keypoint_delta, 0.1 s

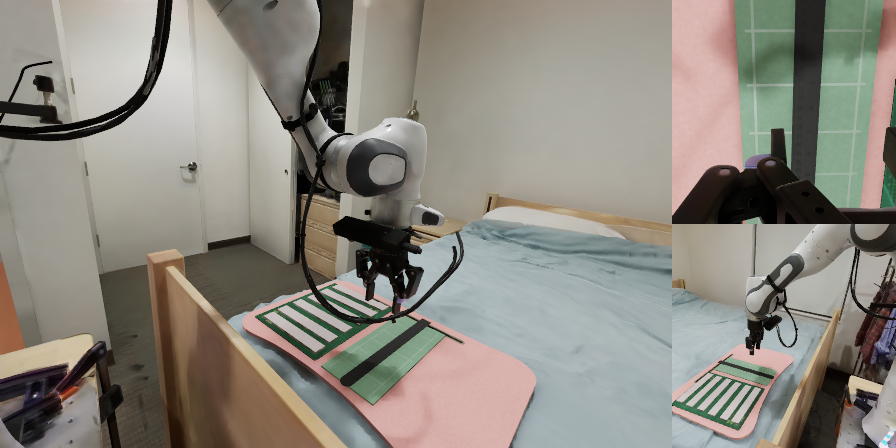R 113 298 534, 0 100 0, -73 0 69, 59. Camera 458, 2 26 97, 100 -7 0

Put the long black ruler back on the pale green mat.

R502501502504500497498500503
